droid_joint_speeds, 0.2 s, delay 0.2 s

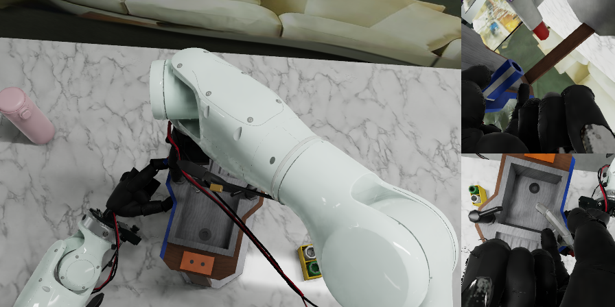R joints 32 -96 -40 -64 65 41 59, 411 67 325, -56 52 -65, -47 44 76, 33, tips 12 -128 189, 10 -168 187, -10 -138 116, 10 -132 107, 20 -121 92. L joints 98 -61 -73 -91 16 -31 7, 428 98 188, 4 -98 17, 100 4 0, 48, tips -13 126 195, -9 185 200, -10 135 108, 3 134 100, 19 124 92. Camera 168 -31 1122, 34 3 -94, 8 -100 0

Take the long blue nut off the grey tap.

[0.01, 0.01, 0.00, -0.03, 0.03, 0.00, -0.05, 1.00, 0.058, -0.070, -0.050, 0.024, 0.066, -0.043, 0.000, 0.000, 0.000, 0.000, 0.000, 0.000, 0.000, 0.000, 0.000, 0.00, 0.00, 0.00, 0.00, -0.02, -0.01, 0.00, 0.96, 0.063, 0.065, -0.023, 0.052, -0.070, -0.023, 0.000, 0.000, 0.000, 0.000, 0.000, 0.000, 0.000, 0.000, 0.000]
